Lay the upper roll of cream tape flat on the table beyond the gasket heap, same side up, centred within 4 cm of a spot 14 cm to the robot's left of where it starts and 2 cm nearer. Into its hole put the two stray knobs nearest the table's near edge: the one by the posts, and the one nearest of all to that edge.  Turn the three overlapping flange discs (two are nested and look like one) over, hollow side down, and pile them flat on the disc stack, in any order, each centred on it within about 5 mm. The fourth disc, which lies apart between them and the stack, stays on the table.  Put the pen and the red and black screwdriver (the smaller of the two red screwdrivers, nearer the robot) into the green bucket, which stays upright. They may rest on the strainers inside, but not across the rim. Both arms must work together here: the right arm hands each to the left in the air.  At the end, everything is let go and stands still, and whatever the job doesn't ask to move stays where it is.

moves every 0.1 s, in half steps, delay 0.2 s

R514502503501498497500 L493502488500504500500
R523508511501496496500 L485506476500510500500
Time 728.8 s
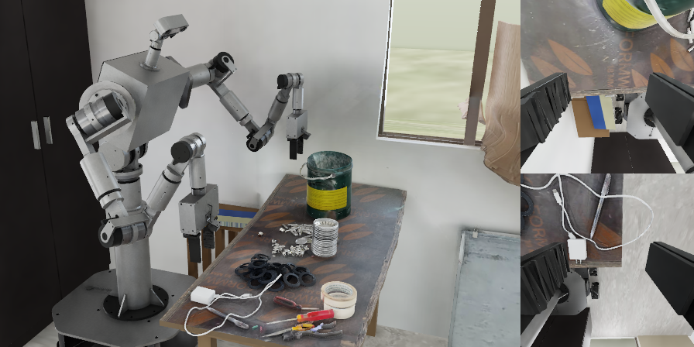C520 R463682593503600499466500406072e421664594 L537682800500600498466498406071e505665823

R554514521500492489495 L472510444502520499491
R580520529503488484500 L458514417502528499491
R600524536501486480494e514504522 L449518395501534497490e490504459
R615528542501484478495e515504524 L446522385501538497492e491500457
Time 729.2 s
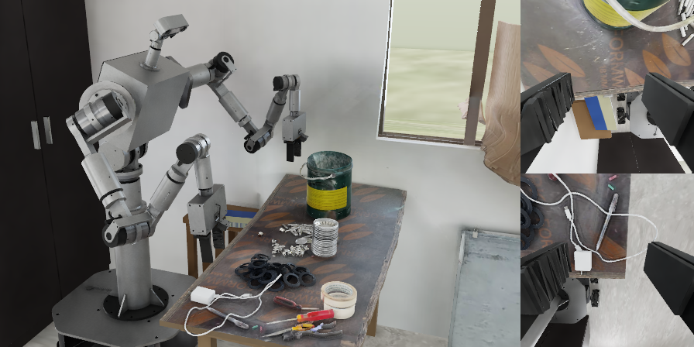C520 R475684595513599499471503404067e423665597 L531683789501600499454500411063e504666817

R617530543500482477494 L458528383504542499493
R617530543500482477495 L469532379503542497494
R616530544500484477494 L486538379503540497500
R616528544498484477495 L499542379504540499500
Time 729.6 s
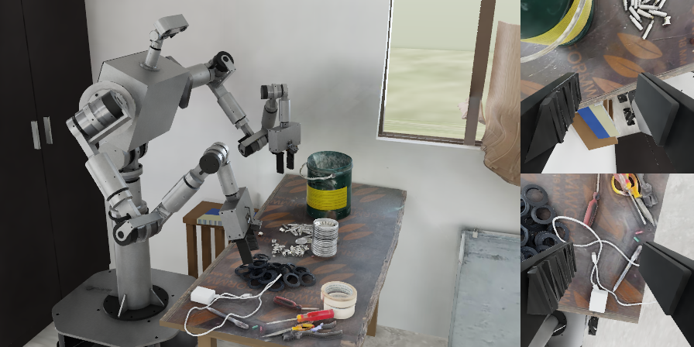C520 R502689603531595501484506401058e427666603 L523688763504600499431502428050e503665807

R616530544498484477494 L508546380504540499500
R616532544498484477495 L512548379505540496500
R611544543496486478493 L515548382505538496500
R607554542496486476494 L517548381505538496500
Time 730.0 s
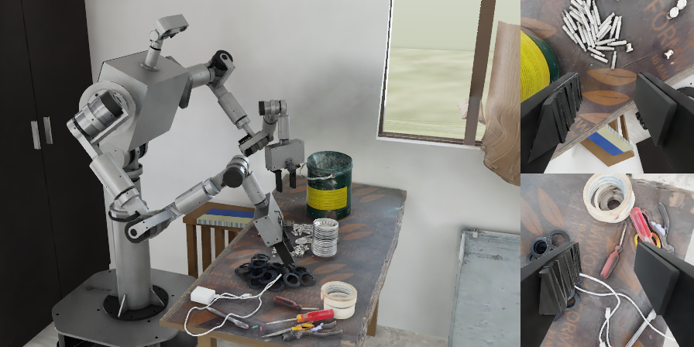C520 R528694610549587503497505400049e431666610 L525698736506600499413505452049e505659794

R588558537495486481494 L527562392506538498500
R575560531496490482495 L536572404506538498500
R551544524498494488500 L534574430506532498500
R526530518501496496500 L530574447504526499500
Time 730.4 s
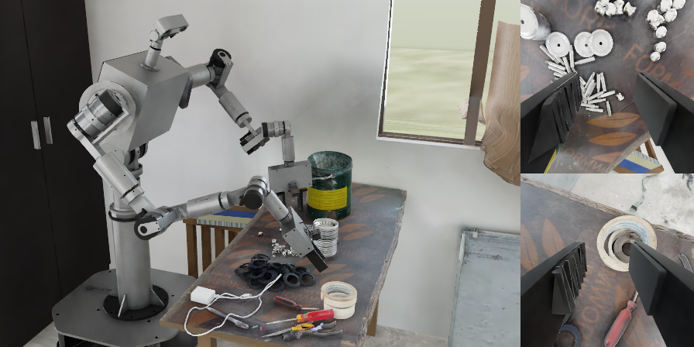C520 R550705616563577504507500400039e433666615 L532711712509600500403508479049e505651780

R510514509 L515558476504512499500
R498510505 L499538498
R497506503 L495522504
R497504503 L495508504
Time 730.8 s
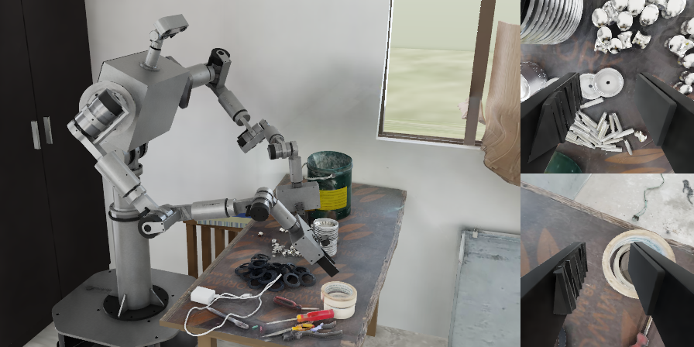C520 R553708618565576505508499400039e435666617 L536722705510600500401510490049e503646771

R497506503 L497504503
R496506506 L497504503
R496506506 L497504503
R497506503 L497504503
R497506503 L497504503
R497506503 L497504503
R497504503 L496504501
R495504504
R496506506
R498506505
R497506503
R501518504 L503512503
R506530506 L508522504
R511548507 L508528504
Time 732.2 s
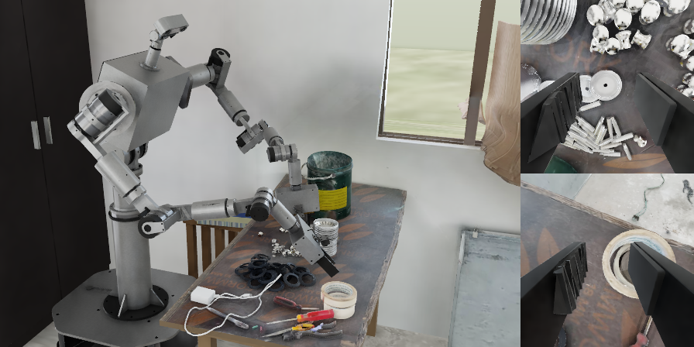C520 R554709618565576505508499400039e435665617 L536724705510600501401510490049e502646771

R516560509501498504500 L505530502
R510552509 L501524502
R505536507 L498518501
R499520504 L500510500
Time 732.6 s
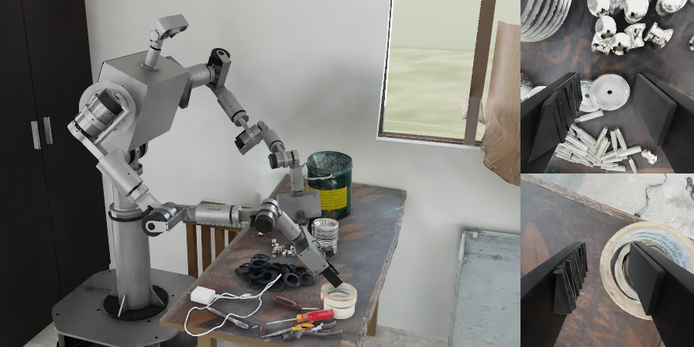C520 R557719619564577505509499400039e437664618 L537729706510600501401510490049e501646770

R495508504 Le507494502
R495506504
R498506505
R498504505
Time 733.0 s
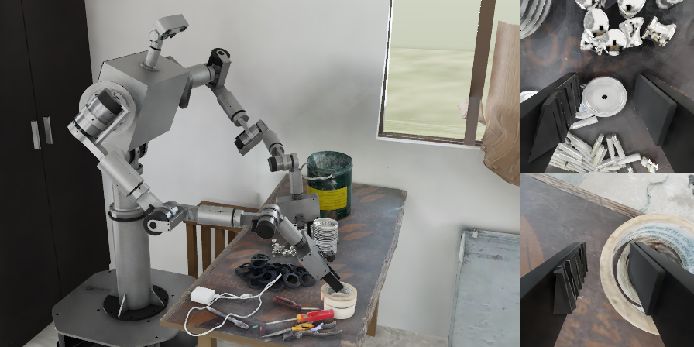C520 R558720619564576505509499400039e438664618 L536731706509600501401509491049e501646770

R495506504
R495506504
R495506504
R497506503
R497506503
R495506504
R495504504
R495506504
R497506503500500500462 L501498497
R497506503501500502462 L503498497
R496506506501500502488 L502498499500500500495
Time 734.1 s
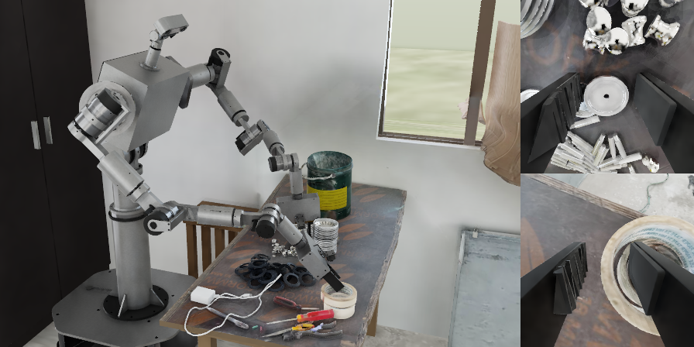C520 R558720619564576505509499400013e438664618 L537731706510600501401510491049e501646770

R498504505503500501488 L500500500500500500495
R497506503503500501488 L500500500500500500488
R495506504 L500500500501500502489
R495506504
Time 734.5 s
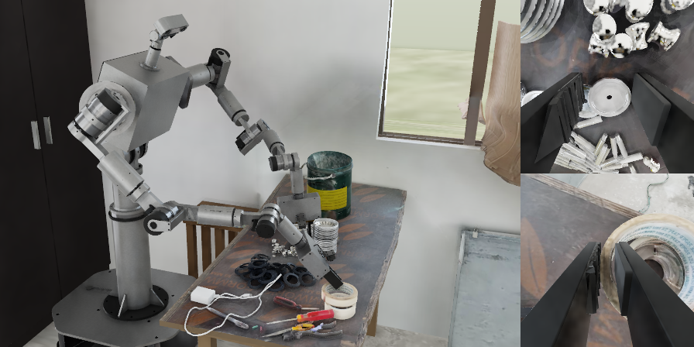C520 R558720619564576506510499400013e438664618 L537731705510600501401510490037e501645769

R497506503
R497506503
R495506504
R495506504
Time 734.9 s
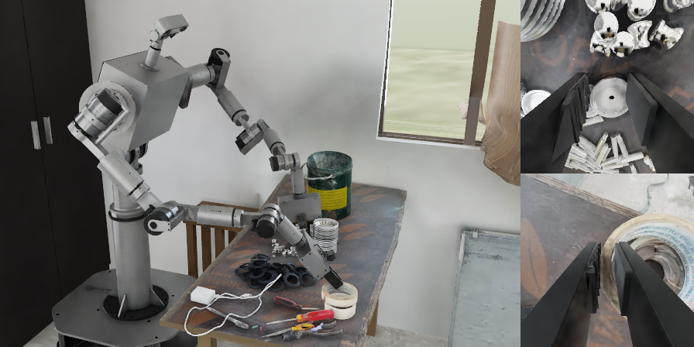C520 R558720619564576506510499400013e438664618 L537731706509600501401509490034e501645769

R495506504
R497504503
R497504503
R495506504
R495506504
R498506505
R497506503
R495504504
R496492506 L500500500500500500516
R496480508 L500500500500500500516
R499476532501496502490 L496500501
R501474557 L494502502
R502492589502494499490 L498504501
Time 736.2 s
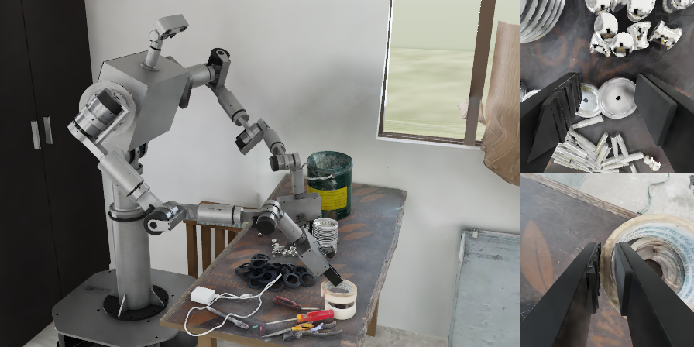C520 R558717621564577506510499401013e438664620 L537730705509600501401509491050e501645769

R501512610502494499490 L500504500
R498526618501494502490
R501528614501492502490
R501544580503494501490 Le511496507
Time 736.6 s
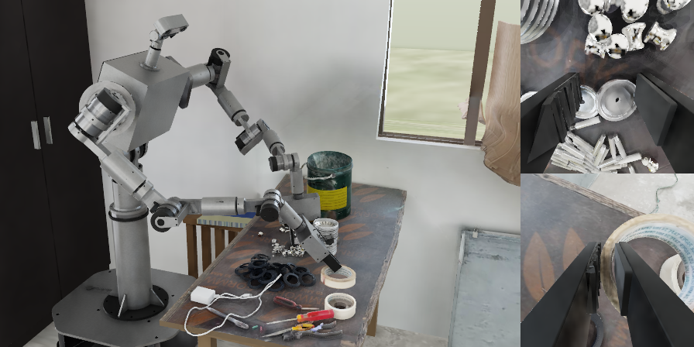C520 R559717642564576508514499401013e439664628 L537731705509600501401509491050e501645769

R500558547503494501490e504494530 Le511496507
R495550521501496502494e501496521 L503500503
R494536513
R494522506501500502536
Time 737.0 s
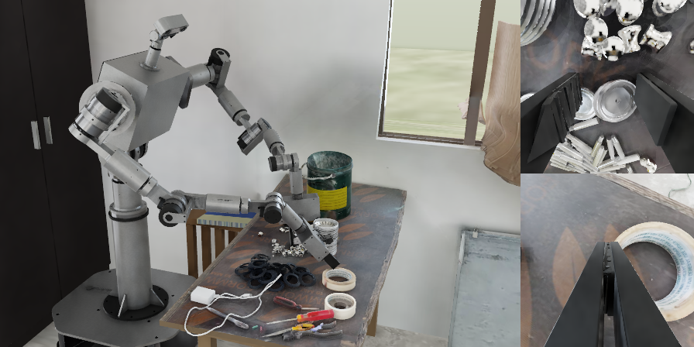C520 R561723653565575511518499402000e441662635 L536731705509600500401509491050e502644769

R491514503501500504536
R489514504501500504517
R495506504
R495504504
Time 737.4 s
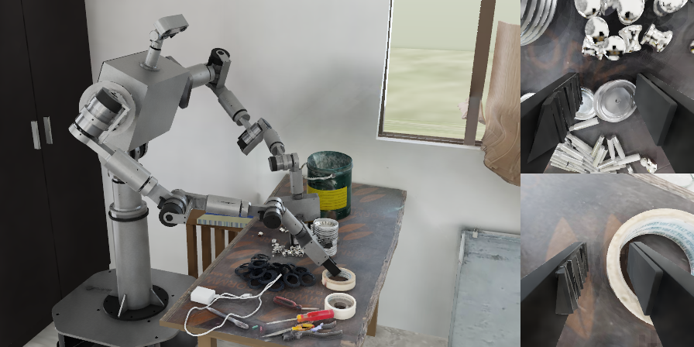C520 R560728653563577511518499402036e441662635 L536731705509600500401509491050e502644769

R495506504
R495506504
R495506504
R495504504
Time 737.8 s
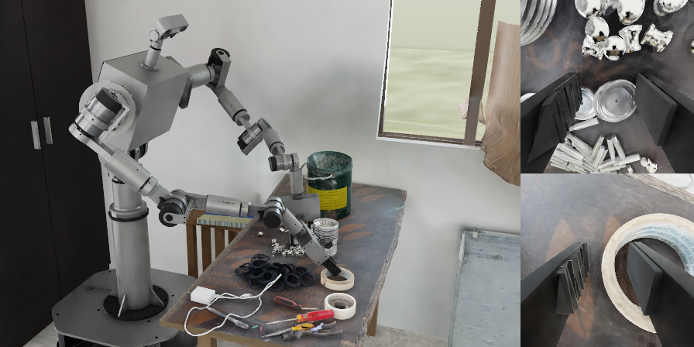C520 R560727653564576511518499402036e440663635 L536731705509600500401509491050e502644769

R495504504
R495506504
R495506504
R495506504
R497506503
R495504504
R492492503 L500496500
R490480501 L500492500
R478456504497494499500 L498490501
R468438505495488498500 L497488499
R455434512485472493500 L494490500
R445434518478458487500 L490492501
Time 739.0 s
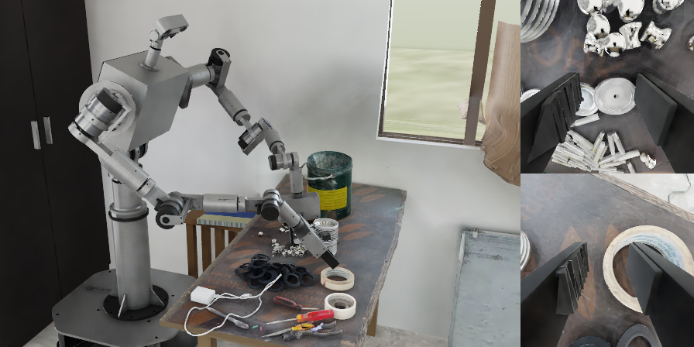C520 R556717653564576512523497403036e436666634 L536729706509600501401509491050e503645770

R432442524470446481500 L492498503
R424444525461436476500e437534461
R428452524464442477494e443526459 Le510496505
R436458523468450477494 Le510494505
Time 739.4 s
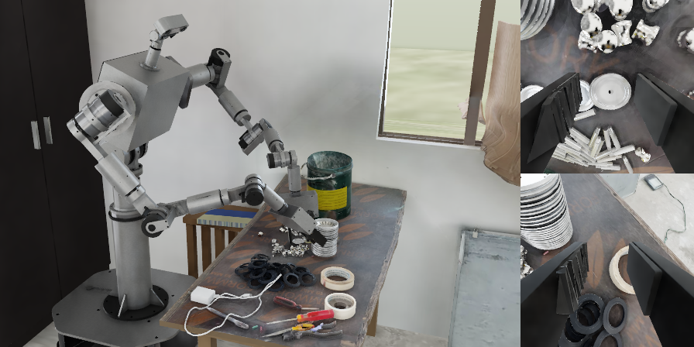C520 R543702658568570522557469424036e427671628 L535729706509600501401509491050e504645772

R455476516478464485500 L503498501
R469490509487480492500
R485496505494492496500
R493504505
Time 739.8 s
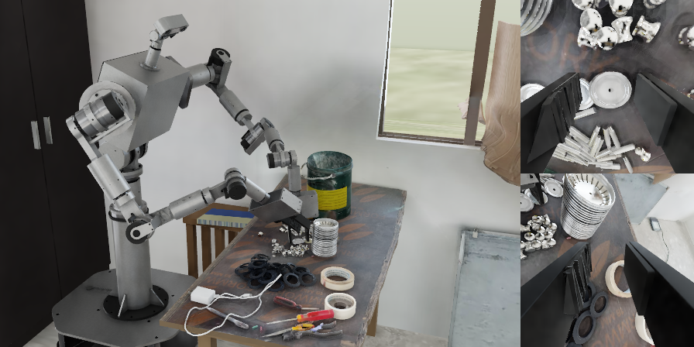C520 R534695661570565528568449448031e419674621 L535729706509600501401509491050e505645772

R496506501
R497504503
R497504503
R495504504
R495506504
R497506503
R497504503
R497504503
R494506502
R495506504
R497504503
R497504503
R497506503
R495506504 L500502500499506498507
R495504504 L499506498499512498507
R496504501 L500512500500508500500
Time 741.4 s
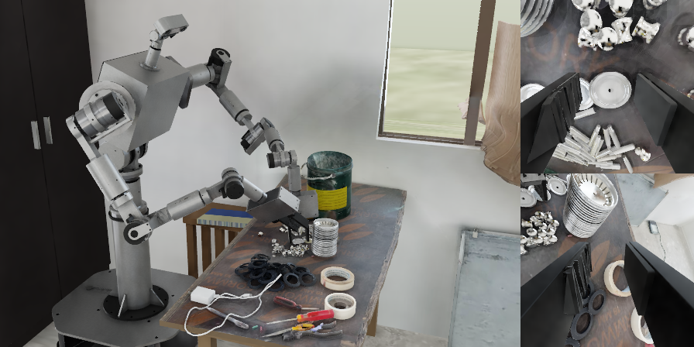C520 R534694662571565529568448449031e418675620 L535728706509600501401509492055e505645772

R497506503 L500512500
R497506503 L501506502
R497504503
R494504502
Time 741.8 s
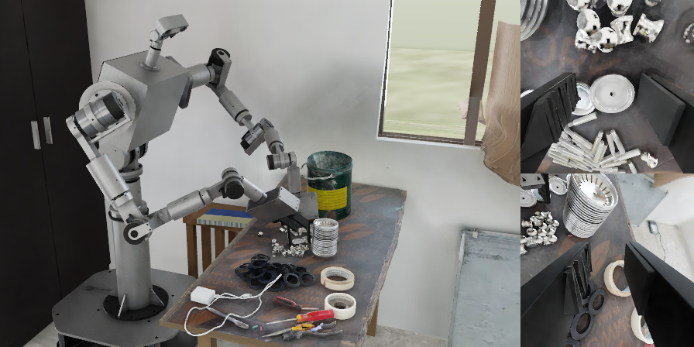C520 R534694662571565529568448449031e418675620 L535730706510600500401510495056e504645772

R494504502
R497506503
R497506503
R497506503
R497504503
R495504504
R495504504
R495506504
R497506503
R497504503
R497504503 L499504498
R497506503 L497506499
R494506502 L498504501500500500477
R495504504 L500502500500500500477
R497504503 L500500500500500500493
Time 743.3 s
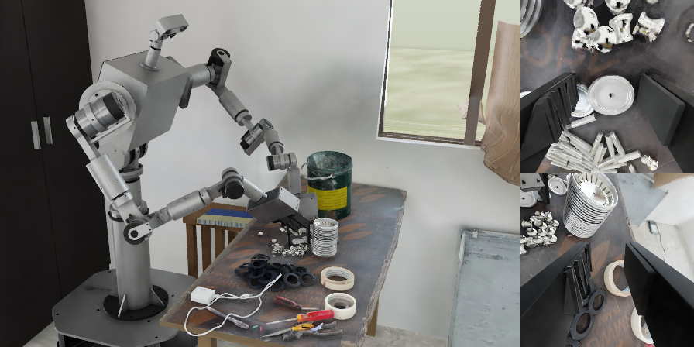C520 R534694662571565528568448449031e418675620 L535731706509600500401509495041e504645772

R497506503 L500500500500500500494
R497506503 L500500500500500500494
R495504504 L500500500500500500504
R495504504
R497506503
R496504501
R496504501
R497506503
R497506503
R495504504
R495504504
R497506503
R497506503 L500492500
R495504504 L500482500
R495504504 L510484503497510503500
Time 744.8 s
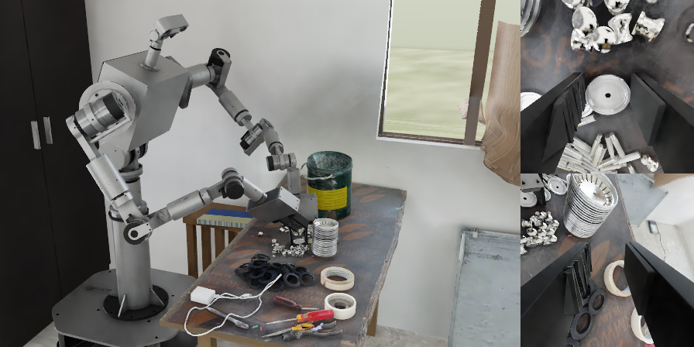C520 R534694662571565528568448449031e418675620 L535731706509600500401509496040e505645773

R497504503 L519488506494520508500
R496506501 L529496511491528512500
R497506503 L536504512488536513500
R497504503 L530506513490526508500
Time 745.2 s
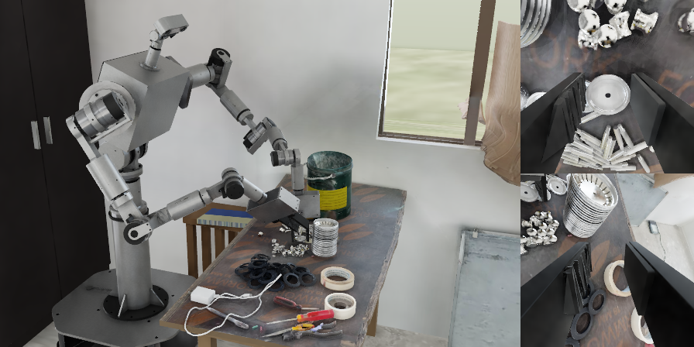C520 R534694662571565528568448449031e418675620 L538728707504600495401504511040e508645776

R497504503 L520502508493516505500
R495506504 L510500503497508503500
R495506504
R497504503
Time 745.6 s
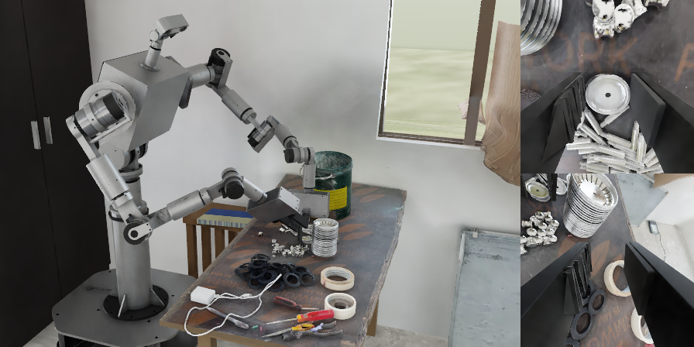C520 R534694662571565528568448449031e418675620 L542729709498600490403500526040e511644779

R497504503
R495504504
R494506502
R497506503
R497504503
R497504503
R497506503
R495506504
R495504504
R497504503
R497504503 L500504500
R494506502 L501508497
R494506502 L501504497500500500514
R497504503 L500500500500502500508
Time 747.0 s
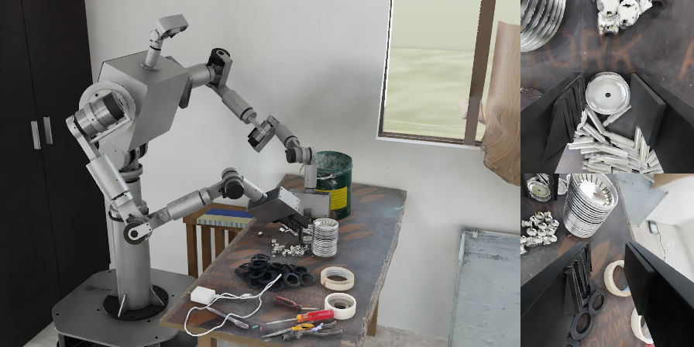C520 R534694662571565528568448449031e418675620 L543730709498599490403500525040e511644779

R497504503
R497506503
R497506503 L499504498
R497504503 L498508494
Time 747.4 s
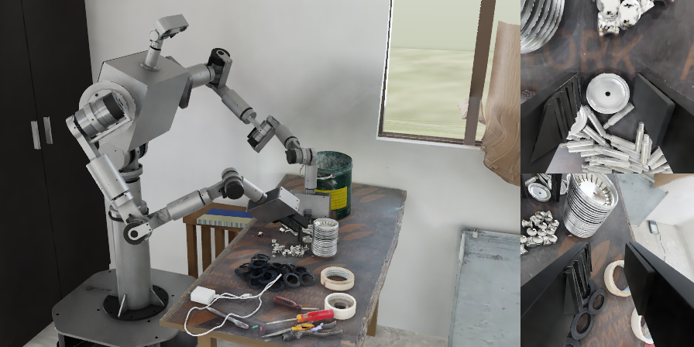C520 R534694662571565528568448449031e418675620 L543730709498599490403500525048e511644778

R495504504 L499504496
R495504504 L499500498
R497504503
R497506503
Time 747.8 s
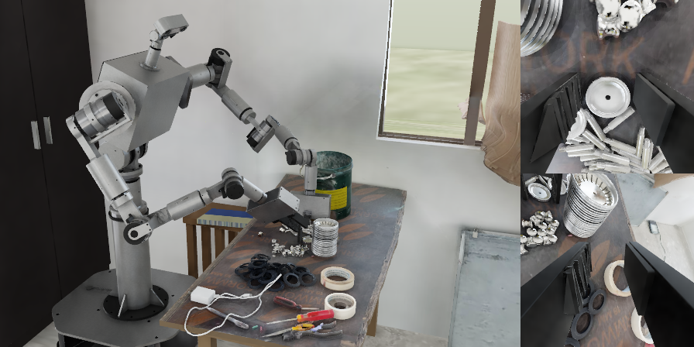C520 R534694662571565528568448449031e418675620 L543731708498599490403500525048e510644777

R497506503
R494504502
R495504504
R497506503
R497506503
R497504503
R497504503
R496504501
R495504504
R495506504 L501502504
R497506503 L502504506
R497504503 L501504502500500500482
R495504504 L500502500500498500482
R495506504 L500500500500500500490
R497506503 L500500500500500500490
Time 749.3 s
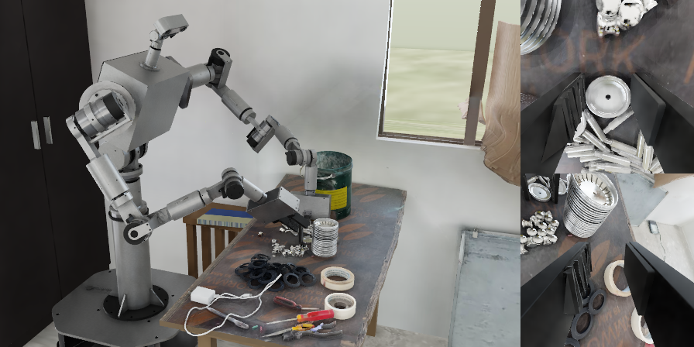C520 R534694662571565528568448449030e418675620 L543731708498599490403500525040e511644778

R497504503 L500500500500500500490
R497504503
R496506501
R494506502
R495504504
R497504503
R497506503
R495506504
R495504504
R497504503
R497504503
R489502510498496501500 L498486501
R482500515495492498500 L498474501
R464492530490482491500 L481444507498494501490
R450486544485476486500 L462416512499490503490
R438482552479472484500 L467430508500454511490
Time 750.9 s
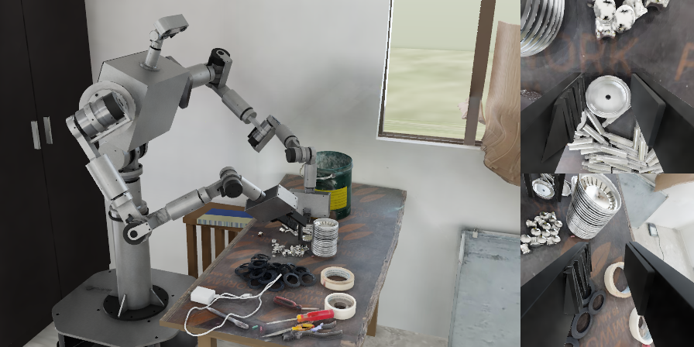C520 R530693665571563531569443457030e416675618 L540725709497599490403500524040e512644780

R430480559476468481500 L472452499501418521490
R428480560475468479495 L471462496502406525490
R428478560475468479495 L471466496505402526490
R431480561473468478500 L470466494508404529490
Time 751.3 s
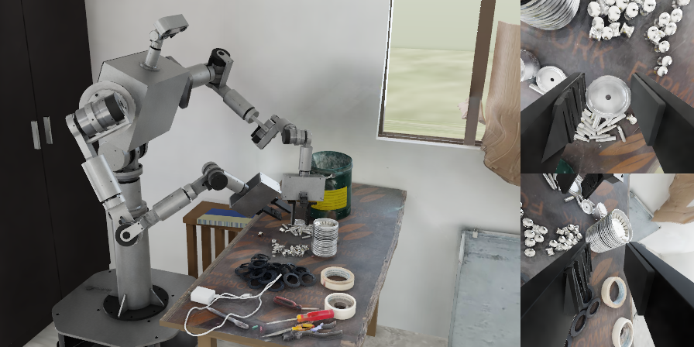C520 R517687677573558536566427484027e410677615 L534713710490599487405487471040e515645785

R434482564473470478500 L472466493510404528490
R452492573475472477500 L472464493513404529490
R468502582477472476500 L470464494515406531490e483512487
R491514563485482486500 L470464494520406531490e481512481
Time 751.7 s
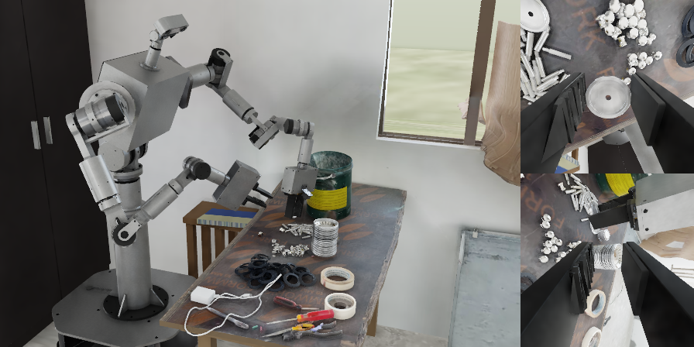C520 R505682690575552541551415514026e407678613 L527705709480597484456476414040e513646784

R509520543492492494500 L469466492520406533490
R522522531 L475468494519418529490
R524524525 L477472495520430525490
R521520516 L485482495515452518490
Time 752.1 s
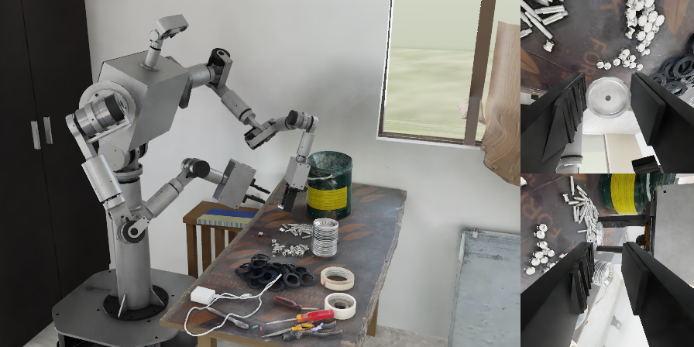C520 R506685700575550543543413525026e409678616 L521698709469593480527489404040e510648781

R515516514 L490488495508472512490
R505512509 L495494498504488505490
R498506505
R496504501
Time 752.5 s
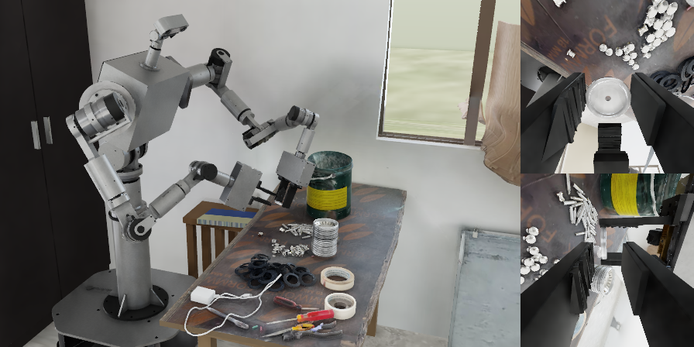C520 R510688702575550543543413525026e412678618 L519696708465591479551500414040e509648780

R496506501
R496506501
R496504501
R496504501
R497506503
R497506503
R496504501
R496504501
R496506501
R496506501
R503512508
R511518513
R519520517
R523522517
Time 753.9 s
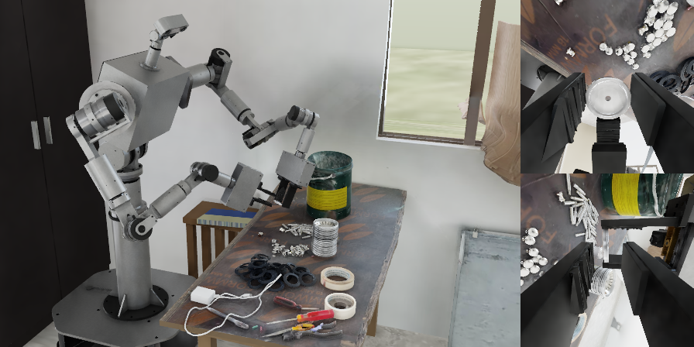C520 R512690703575550543543413525026e413677619 L519695708465592479551500414040e509648780

R521522518
R521518516
R520516514
R520518514e500502523
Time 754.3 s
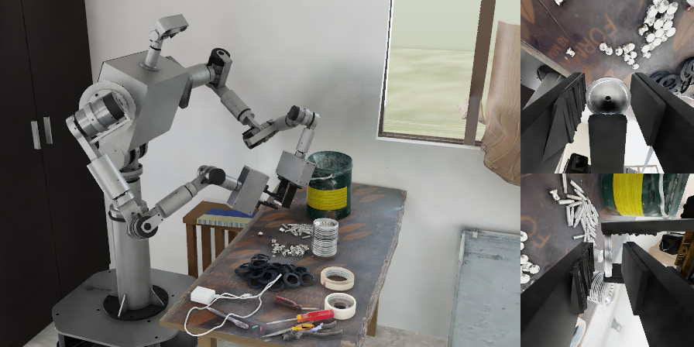C520 R517693707575550543543413525026e415677623 L519695708465592479551500414040e509648780

R517516513e495502527
R515514512
R505510507501500502475
R499504503501498502475
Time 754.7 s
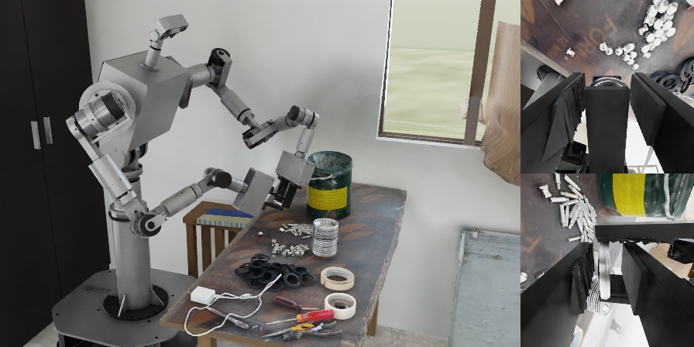C520 R521697709575550543543413525026e416677626 L519695708465592479551500414040e509648780

R499502503501500502495
R499502503500500500495e491504510
R498504501502500499495e490504508
R498504501
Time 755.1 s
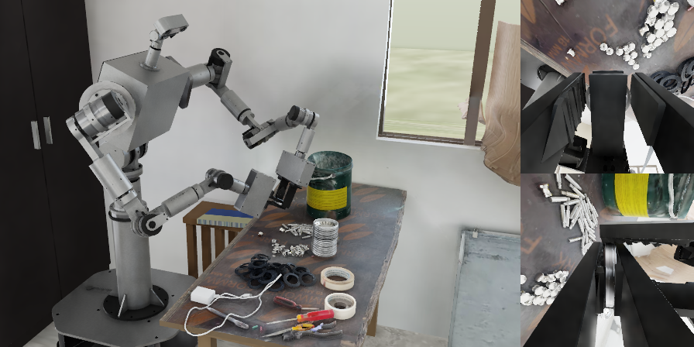C520 R522697709575550543543413526006e416677627 L519695708466592479551500414040e509648780

R496504501
R496502501
hold
hold
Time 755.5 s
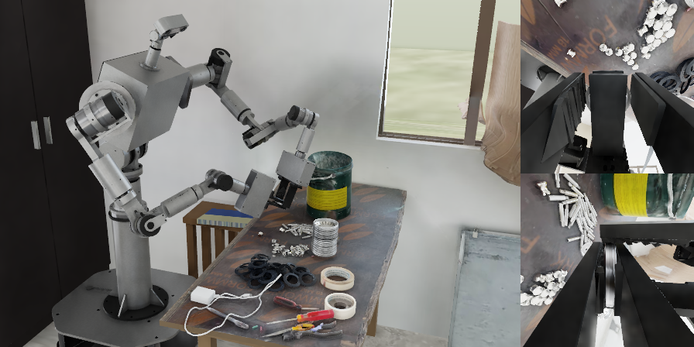C520 R522697709575549544542413526006e416677627 L519695708466592479551500414040e509648780

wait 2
L501500502500500500520
L501498502500500500520
R500502500508506506495 L500498500500498500507
R500502500517512511495
R498500501535524521495 L500502500
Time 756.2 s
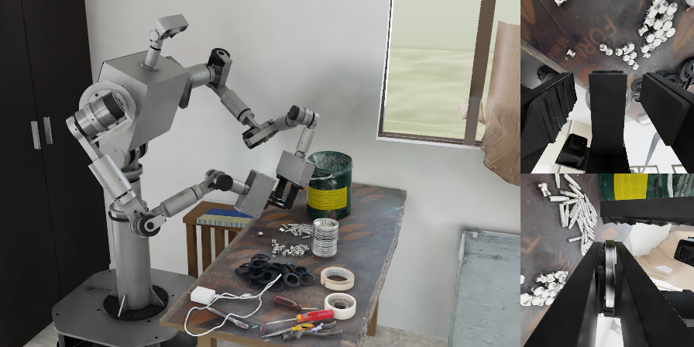C520 R522697709575549544544413522006e414678629 L519695708466592479550499414060e509648780

R500500500552534532495 L499502498501500497500
R498502501565544540495 L497502499
R499500503573550544495e450500573
R497502503576552545495 L497500499501500497500
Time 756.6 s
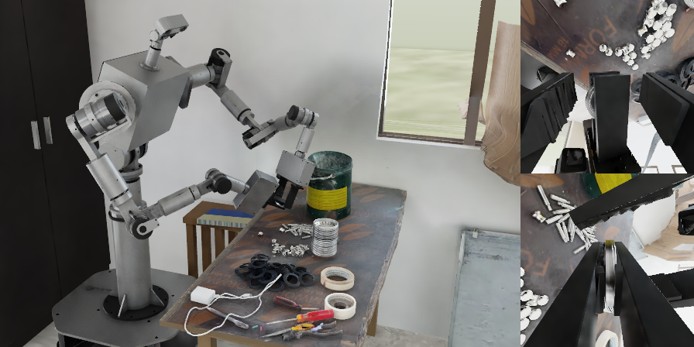C520 R522696709575550544563425478005e408678638 L519695708466592480550499414060e509648780

R498502501576552545496
R498502501578552544496e471490551 L497502499501500497500
R499502503578552544496e481488541
R498502501573548544496 L497502499502498499500e506496504
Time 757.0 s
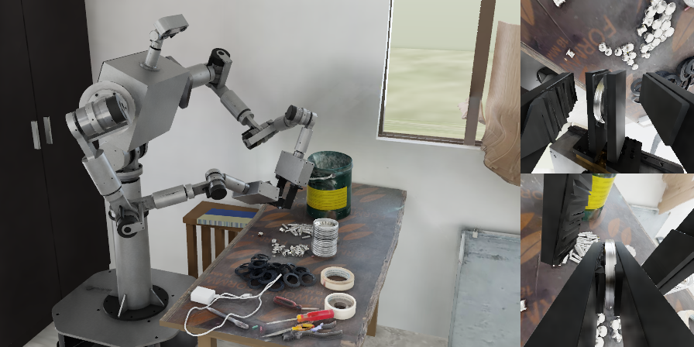C520 R521696710575550544559479422005e399676654 L519696707468593480550499414060e509649780

R500500500576550545496 L497500499503498497500e508494504
R499500503576552545496
R499500503576552545496e499500498 L498502501
R500500500575550543496e503504490 L497502499501500497500
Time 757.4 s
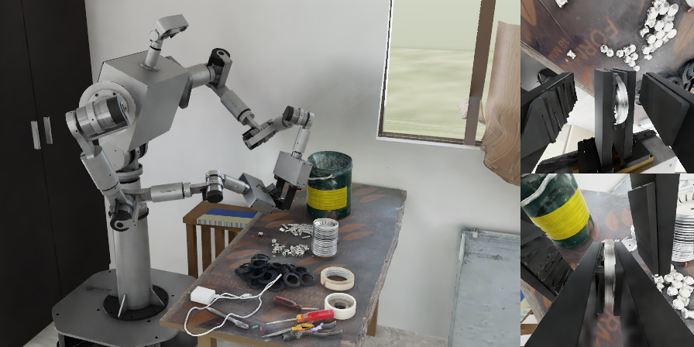C520 R521696710575550544521545413005e396673662 L518696708470594482550500414060e509648780

R501500497572550542496
R500500500565544538496
R499500503559538534496e502502493
R500500500540526524496e504506488
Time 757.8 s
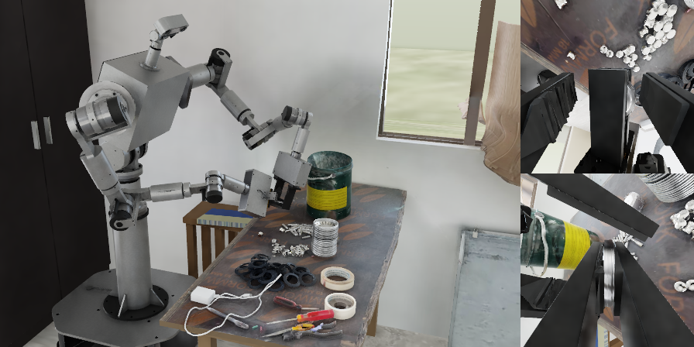C520 R522697709575550543473583451005e396673663 L518696707471594482550499414060e509648780

R499500498522514513496
R500500500508508506496
hold
Re505504490
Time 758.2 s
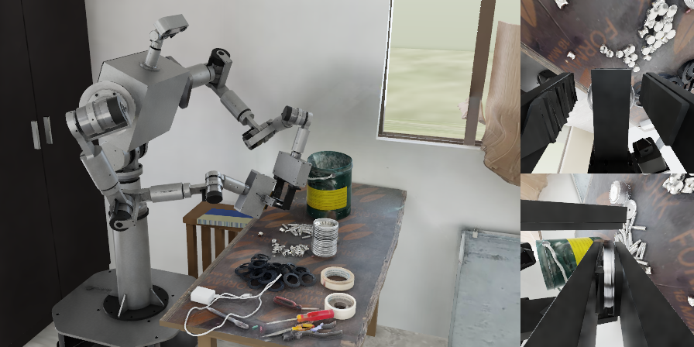C520 R522697709575550543457587474005e396673662 L518696707471594482550499414060e509648780

Re504506488
hold
hold
hold
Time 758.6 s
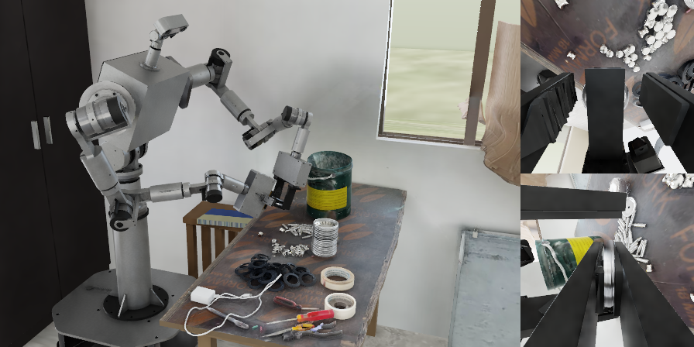C520 R521697710575550543457587475005e396673662 L518696707471594482551499414060e509648780

L498504501502500499490
L495506504502500499490
L496502501500500500477
L498502501500500500480
L500500500500500500490
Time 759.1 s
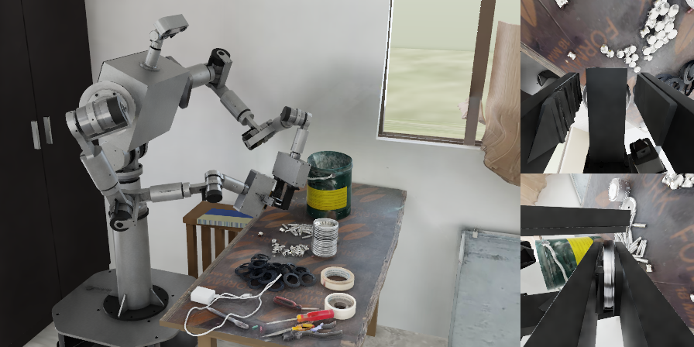C520 R521697710575550543457587475005e396673662 L517697708471594483550500414040e509649780

L500500500500500500490
L500500500500500500490
hold
R500498500500500500519
R499500498500500500519
R489492493500500500509e502514465 L508506506
R481486488e496520455 L516510509
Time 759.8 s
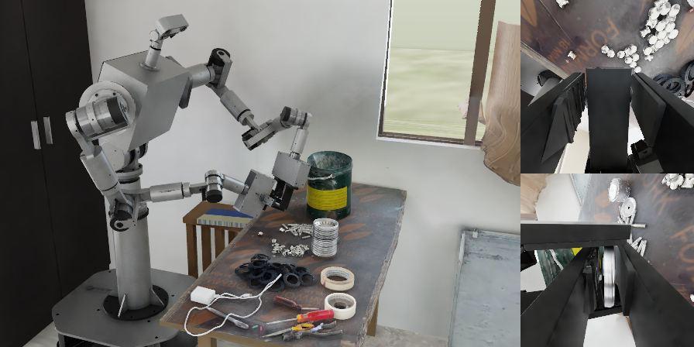C520 R521697710575550543457586475024e395674661 L517697708471594483550500414040e509649780

R472482474 L528514513498512494490
R466478463496498501500 L540516516496522489490
R477486430488496507500e514516440 L557516518494546477490
R495492402480496509500e544518416 L570516517494570466490
